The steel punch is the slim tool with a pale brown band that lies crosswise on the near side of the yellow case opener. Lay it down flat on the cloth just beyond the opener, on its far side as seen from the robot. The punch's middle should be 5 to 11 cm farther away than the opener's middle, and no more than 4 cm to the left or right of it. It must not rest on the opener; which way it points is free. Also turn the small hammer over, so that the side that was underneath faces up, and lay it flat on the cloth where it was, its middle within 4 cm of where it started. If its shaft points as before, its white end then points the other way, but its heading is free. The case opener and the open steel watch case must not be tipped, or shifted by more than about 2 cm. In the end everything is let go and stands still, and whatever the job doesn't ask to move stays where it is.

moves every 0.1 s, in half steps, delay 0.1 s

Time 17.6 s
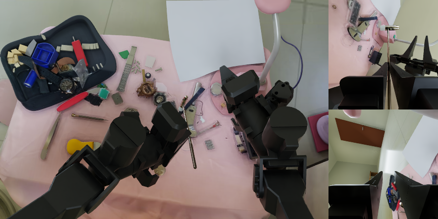C572 R535678332461526588534593488021 L515696300566562542539423551003

R584402482478500434500 L536528501455476556497
R562402444479494442500 L519522486462476561497
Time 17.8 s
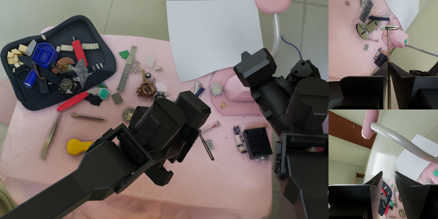C572 R544668331468540586554582481021 L518698300549579536547441566003

R546410422481490450500 L508518477468476565497
R527434424485490462500 L493512467477478570497
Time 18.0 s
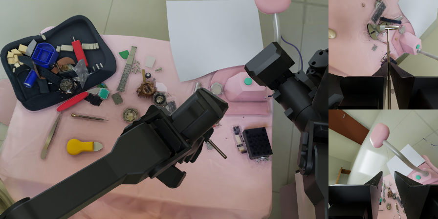C572 R549659324473551582568570478021 L519699297527592529553461576003

R516450435489490473500 L481506462485482573497
R505476466493494487500 L483508464496486568497
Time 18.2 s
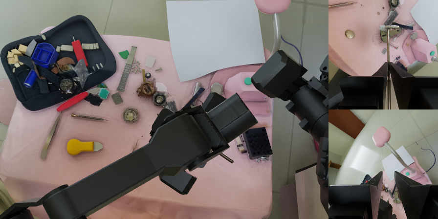C572 R550654318476557578576562478021 L518699293501597524555479581003

R501490488 L491510469504488565497
L481552472507494557497
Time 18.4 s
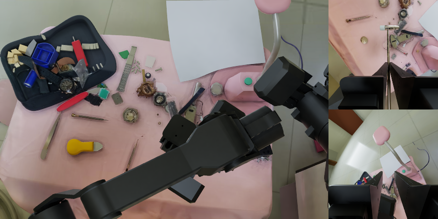C572 R551653316476559577577560479021 L518700290479595524555491583003

L468590473503498551497
L469604483499500530497
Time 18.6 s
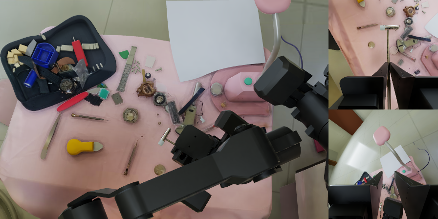C572 R551653316476559577577560479021 L514708287461589525555501583003

L483594492499500514497
L490568497
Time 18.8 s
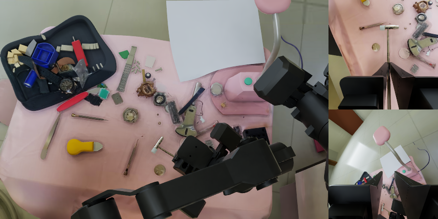C572 R551653316476559577577560479021 L512717286457587525555503584003

L496552498
L496532498
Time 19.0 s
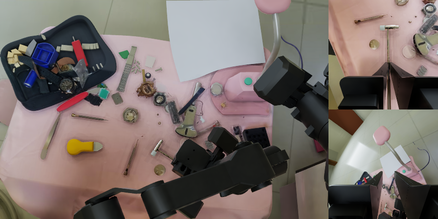C572 R551653316476559577577560479021 L512723286456587525555504584003

L498520500
L500508500
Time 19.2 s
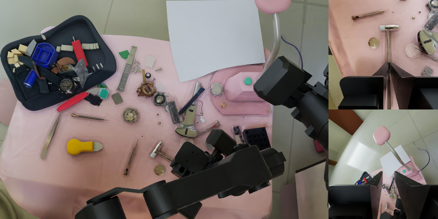C572 R551653316476559577577560479021 L512725286456587525555504584003

L500504502
L500502500500502500514
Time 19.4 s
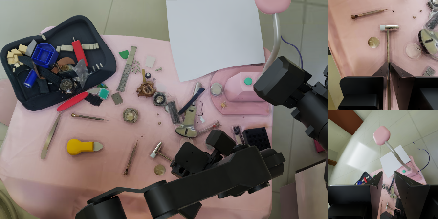C572 R551653316476559577577560479021 L512725286456586525555504584003

L500500500500502500512
L498500500500500500511
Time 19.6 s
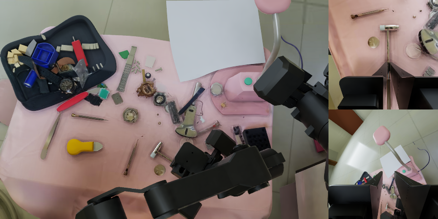C572 R551653316476559577577560479021 L512726286456587525555504583019

hold
hold
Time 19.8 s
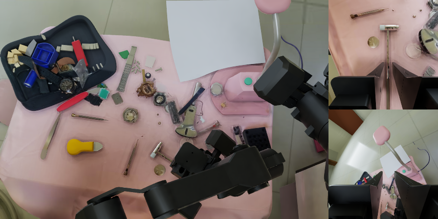C572 R551653316476559577577560479021 L512726286457587525555504583015

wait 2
L502478502
L502456504
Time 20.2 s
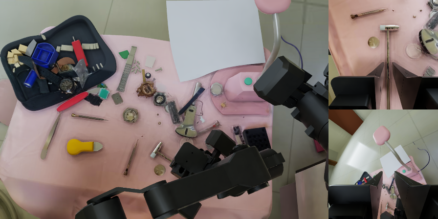C572 R551653316476559577577560479021 L512725286456587525555504583015

L497432510500496500540
L488420517500494500540
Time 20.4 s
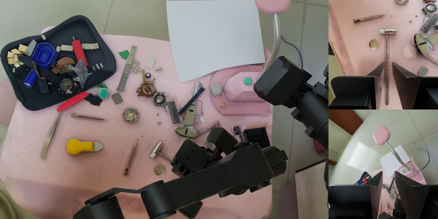C572 R551653316476559577577560479021 L512718287456586525554504584028

L495434532503490492527
L504452541505490486506
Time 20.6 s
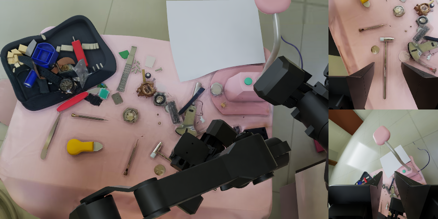C572 R551653316476559577577560479021 L511712288456587524553503585054

L506478527505494490500
L501492508
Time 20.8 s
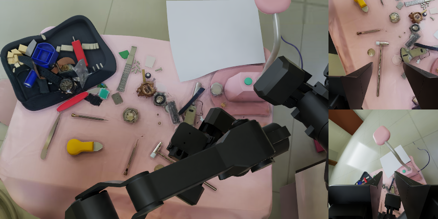C572 R551653316476559577577560479021 L511709292459588524549499587057

hold
hold
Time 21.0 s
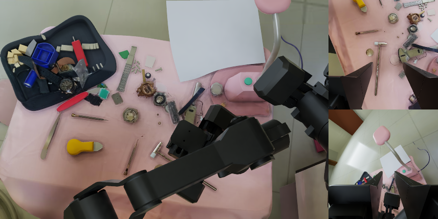C572 R551653316476559577577560479021 L512708293460588525550498587057

hold
hold
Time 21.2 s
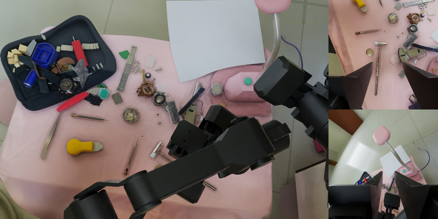C572 R551653316476559577577560479021 L512708293460588525549498587057

hold
hold
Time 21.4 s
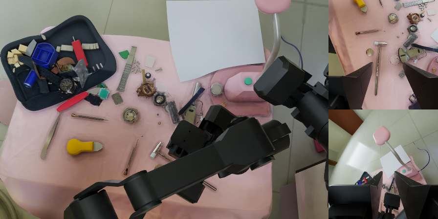C572 R551653316476559577577560479021 L512708293460588525549498587057

hold
hold
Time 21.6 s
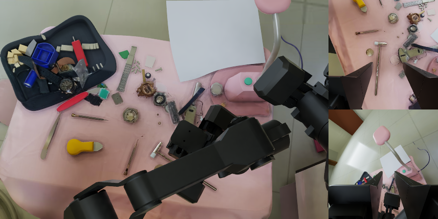C572 R551653316476559577577560479021 L512708293460588525549498587057

hold
hold
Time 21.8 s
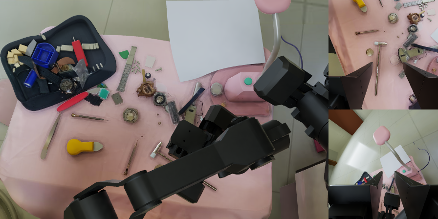C572 R551653316476559577577560479021 L512708293460588525549498587057

hold
hold
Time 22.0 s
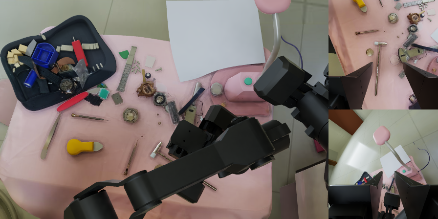C572 R551653316476559577577560479021 L512708293460588525549498587057

hold
hold
